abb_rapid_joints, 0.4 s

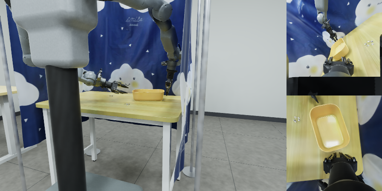R joints 23 63 -118 35 58 10 -51, 650 -327 40, 11 17 -98, 99 0 11, 18. L joints 28 -58 34 -70 8 -18 8, 564 -32 70, 50 -81 -31, -71 -18 -68, 51. Camera -587 -595 265, 92 34 -18, 35 -94 -1
T_ROB_R: MoveAbsJ [23.3,63.2,-117.5,34.9,57.9,9.5,-51.1], vmax, fine, tool0;
T_ROB_R: g_MoveTo 17.9;
T_ROB_L: MoveAbsJ [28.3,-58.2,34.0,-69.6,7.8,-17.8,7.8], vmax, fine, tool0;
T_ROB_L: g_MoveTo 51.2;

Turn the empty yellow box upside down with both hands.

T_ROB_R: MoveAbsJ [23.4,63.1,-117.5,35.5,58.1,9.1,-50.7], vmax, fine, tool0;
T_ROB_R: g_MoveTo 0.0;
T_ROB_L: MoveAbsJ [27.8,-59.7,34.3,-68.0,8.2,-17.9,7.7], vmax, fine, tool0;
T_ROB_L: g_MoveTo 52.3;
